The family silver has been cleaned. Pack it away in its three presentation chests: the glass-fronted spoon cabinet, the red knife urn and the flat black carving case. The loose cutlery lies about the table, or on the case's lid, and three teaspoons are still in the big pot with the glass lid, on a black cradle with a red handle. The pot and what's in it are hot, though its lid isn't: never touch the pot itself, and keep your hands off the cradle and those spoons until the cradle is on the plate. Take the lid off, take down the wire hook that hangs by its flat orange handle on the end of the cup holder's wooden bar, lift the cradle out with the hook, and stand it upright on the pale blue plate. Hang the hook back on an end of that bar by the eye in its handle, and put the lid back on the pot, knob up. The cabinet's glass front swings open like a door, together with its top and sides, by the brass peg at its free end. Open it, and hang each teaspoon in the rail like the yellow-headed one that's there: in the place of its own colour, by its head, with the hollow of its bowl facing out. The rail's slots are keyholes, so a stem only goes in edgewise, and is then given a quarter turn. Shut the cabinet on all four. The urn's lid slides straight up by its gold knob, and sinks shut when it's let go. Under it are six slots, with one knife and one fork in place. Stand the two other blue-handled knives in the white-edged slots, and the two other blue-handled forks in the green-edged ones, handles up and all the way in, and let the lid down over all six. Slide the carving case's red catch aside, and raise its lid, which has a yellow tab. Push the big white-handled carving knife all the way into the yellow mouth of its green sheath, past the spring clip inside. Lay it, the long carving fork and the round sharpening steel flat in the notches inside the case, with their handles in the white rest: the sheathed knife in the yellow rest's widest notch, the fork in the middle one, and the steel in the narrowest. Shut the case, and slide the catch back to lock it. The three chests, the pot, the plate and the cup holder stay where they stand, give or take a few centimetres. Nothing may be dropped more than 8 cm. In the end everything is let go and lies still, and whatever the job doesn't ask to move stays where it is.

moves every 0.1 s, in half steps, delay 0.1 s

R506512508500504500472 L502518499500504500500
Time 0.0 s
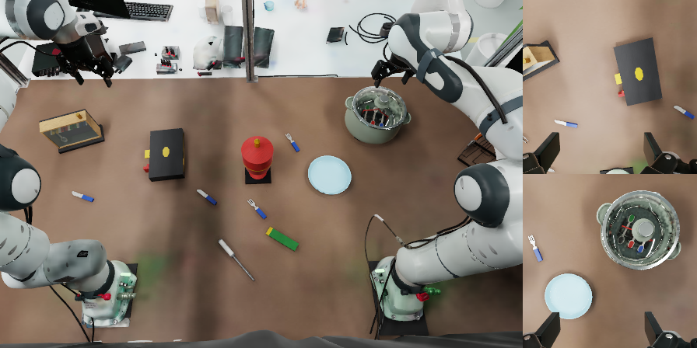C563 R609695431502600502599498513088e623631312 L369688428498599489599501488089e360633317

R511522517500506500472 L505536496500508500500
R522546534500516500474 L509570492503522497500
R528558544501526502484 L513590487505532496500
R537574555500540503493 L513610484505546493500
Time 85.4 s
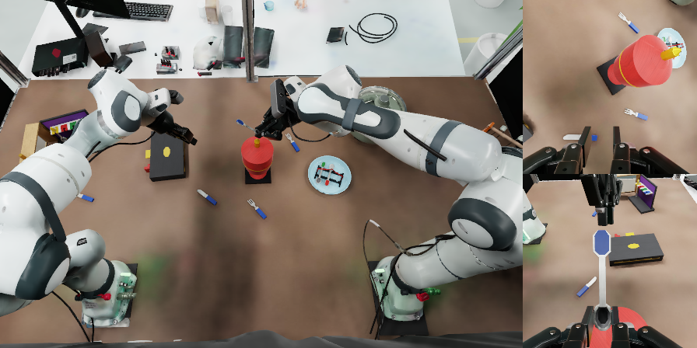C563 R497710396429570500500500600022e612631305 L446718396554584500578450463026e383633282

L595418500475466479500e488496507
L597416502476470480500e487494516
L598416503476474480500
L585426506482480484500
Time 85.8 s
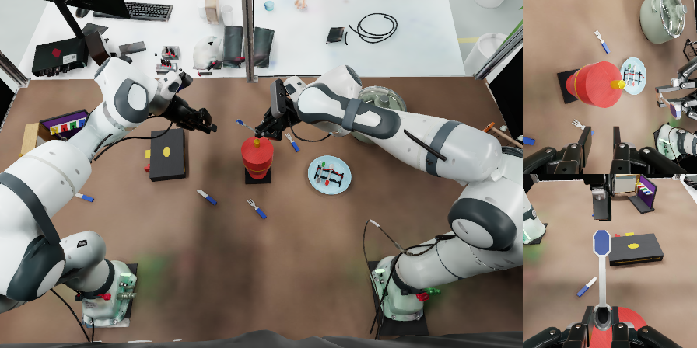C563 R497710396429570500500500600022e612631305 L466699396566575500574434491026e382633284

L575438504487486490500
L552458504491492495500
L537472504495496497500
L511492507
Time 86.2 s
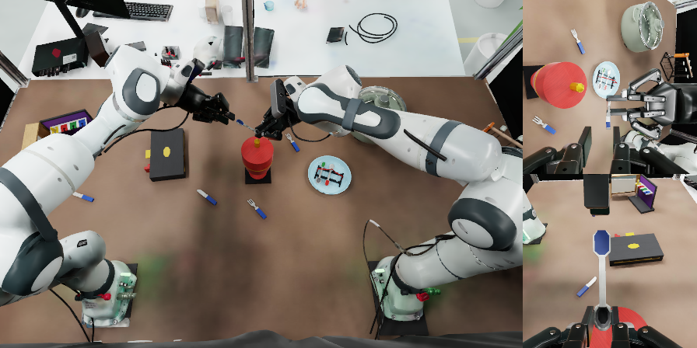C563 R497710396429570500500500600022e612631305 L478689396571571500571429500026e381632287

L504498505
hold
hold
L507510502497500503500
L513518503495502504500
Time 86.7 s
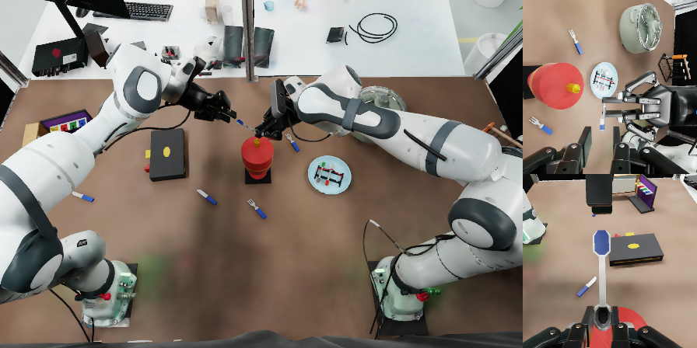C563 R497710396429570500500500600022e612631305 L479690396570571499571430501026e381632289

L521524504
L524524504
L524524501
L520520502
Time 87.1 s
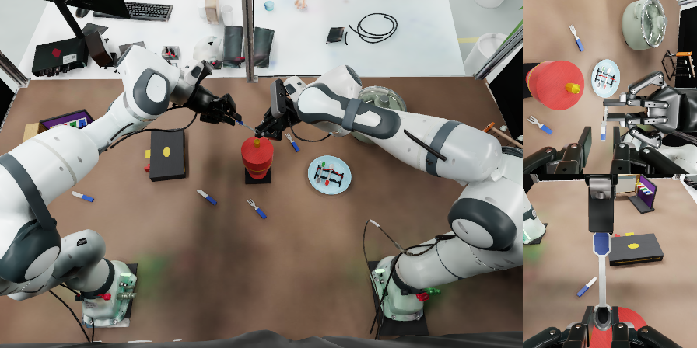C563 R497710396429570500500500600022e612631305 L484694396570572498572430501026e380632293

L508512504
L503504503
hold
hold
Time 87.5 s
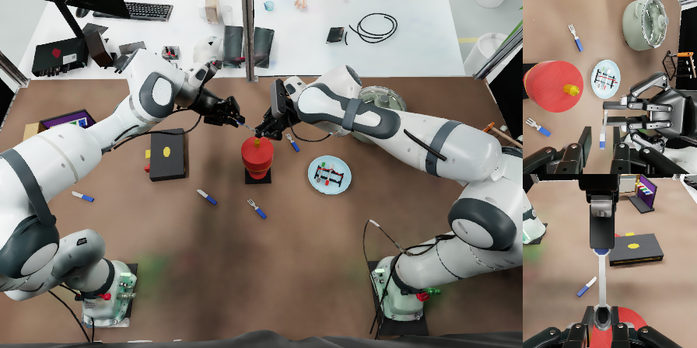C563 R497710396429570500500500600022e612631305 L485696397570572498572430501026e379632295

hold
L498500501498500501474
L500500500498502501474
L500500500500502500477
L500500500500500500487
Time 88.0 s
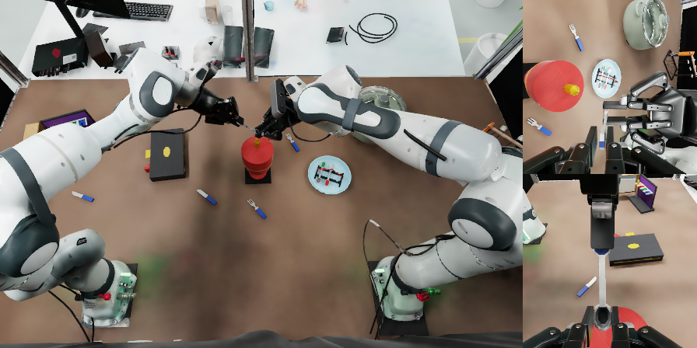C563 R497710396429570500500500600022e612631305 L485696397569572497572431501006e379632295

L500500500500500500495
L500500500500500500495
L500500500500500500495
hold
R500500500500500500514
R500500500500500500510
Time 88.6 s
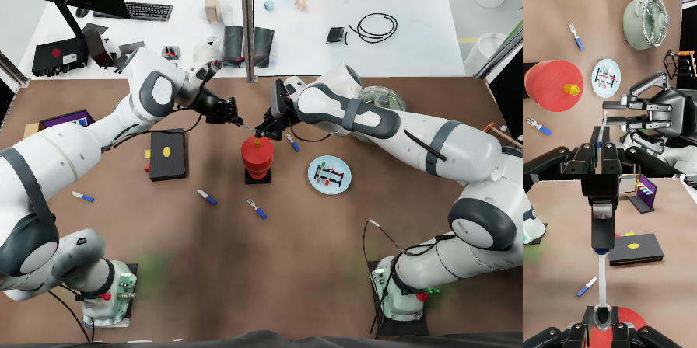C563 R497710396429570500500500600022e612631305 L485696397569572497572431501006e379632296

R500500500500500500510
hold
R513488500
R523476500
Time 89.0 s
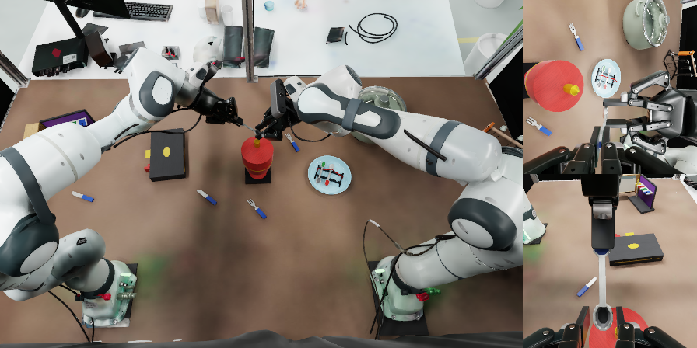C563 R498709397429570500500500600031e613631304 L485696397569572497572431501006e379632295

R544466498495506497500 L487486500
R556466496489510493500 L474474500
R567492494477524485500 L441462504498500504495
R571516492467538478500 L420464506498498507495
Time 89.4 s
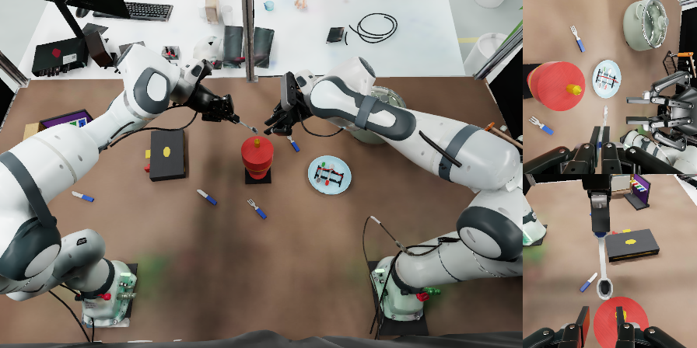C563 R508703396432573500510509599031e616630299 L479692398568573498573432502006e380632292

R568548492465544472500 L386484515496496511495
R561556489466548474500 L369508519494496515495
R558568492466550474500 L361528522494496518495
R555570492469552474500 L364530525495498517495
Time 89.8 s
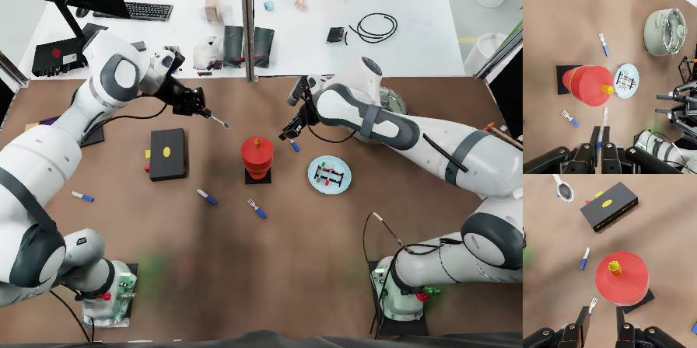C563 R522715395448585500547529583031e617629296 L452692403561579498579439507006e381632288

R551574493474552474500 L370536523497496518495
R549580494477552475500 L368538524495496517495
R549586494480554475500 L371542525497496515495e477494519
R550588495481554474500 L370544527497496515495
